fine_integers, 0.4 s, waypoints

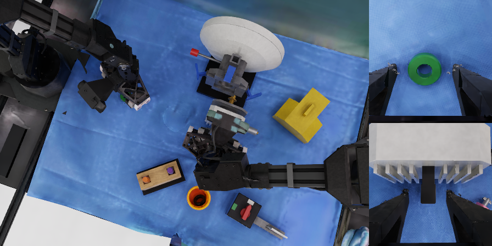R -16 -36 53, 62 -4 -79, -7 -100 0, 35. L 19 244 15, -17 10 -98, 50 87 0, 54. Camera -185 8 911, 19 6 -98, 31 -95 0
-1557,-3600,5275,29488,-981,10204,3503,1855,24431,1501,-7633,-28451,-734,5401

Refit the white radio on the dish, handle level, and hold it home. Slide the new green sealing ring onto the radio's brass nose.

-1531,-3632,5199,29470,-973,10226,0,1869,24455,1488,-7633,-28451,-734,1358
